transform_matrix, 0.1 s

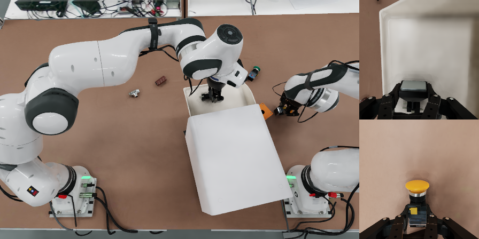R 341 -484 28, -4 17 -98, -98 -21 0, 32. L 324 -110 246, 1 0 -100, -98 -21 -1, 52. Camera -78 8 1035, 35 2 -94, 0 -100 -2
right matrix: 0.204 -0.978 -0.035 0.341 -0.963 -0.207 0.170 -0.484 -0.174 -0.001 -0.985 0.028; gripper: 0.032
left matrix: 0.206 -0.979 0.005 0.324 -0.979 -0.206 0.001 -0.110 0.000 -0.005 -1.000 0.246; gripper: 0.052

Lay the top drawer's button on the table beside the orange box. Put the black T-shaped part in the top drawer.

right gripper: 0.000
left matrix: 0.201 -0.980 0.001 0.324 -0.980 -0.201 0.001 -0.106 -0.001 -0.001 -1.000 0.247; gripper: 0.011
